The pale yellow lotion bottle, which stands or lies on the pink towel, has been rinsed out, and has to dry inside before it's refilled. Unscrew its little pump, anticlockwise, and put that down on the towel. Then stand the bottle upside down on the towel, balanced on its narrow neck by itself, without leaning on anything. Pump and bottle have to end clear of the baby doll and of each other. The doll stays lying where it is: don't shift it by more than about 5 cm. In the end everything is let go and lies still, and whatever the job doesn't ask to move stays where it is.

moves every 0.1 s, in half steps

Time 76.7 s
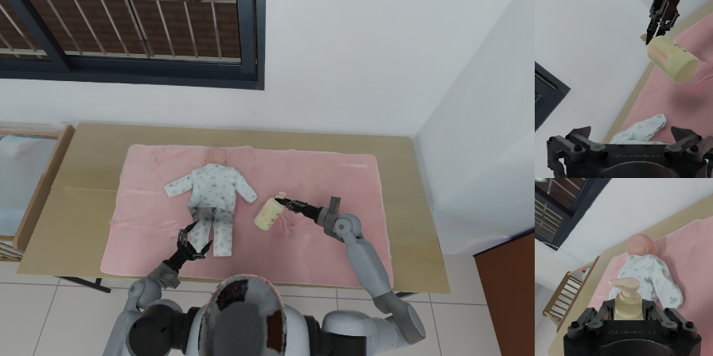C561 R513784379419530550551579535033e605766258 L446781348560516579543577452102e391749199

R474484507462512532490e501496513 L555484519535528525500
R473482509461512534490e499500514 L553484519535526525500
R477484510462514532490 L555484518534526524500
R477484510462514532490 L555484518534528524500e453518565
R474480507461514534490e501496513 L555482519535528525500e440510575
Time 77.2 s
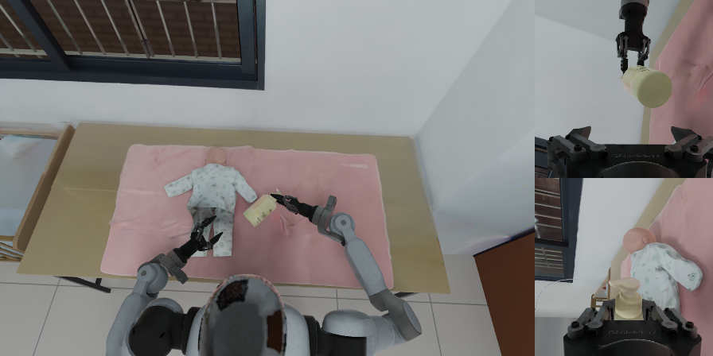C561 R507782381417525550527596496033e603767260 L460776353575508565513596473102e385756213

R477480508467512528490e513486516 L546488514529524520500
R481486505472508521490 L541490512524520516500
R482484502481506516490 L526494510516514513500e453486553
R485482500489504513490 L517494507510508508500e443470546
R487484499497500507490e510490508 L508500501505504504500
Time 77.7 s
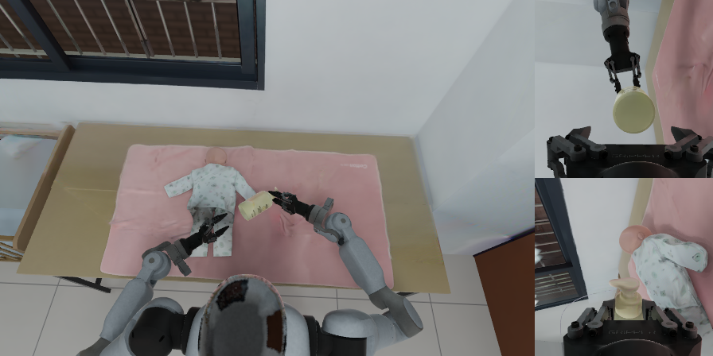C561 R504781382418524551512596474033e604766262 L467774355582508556499599489102e374755225

R492486499e510488508 L504500500
R496486500
R497486503
R496486500
R497488501
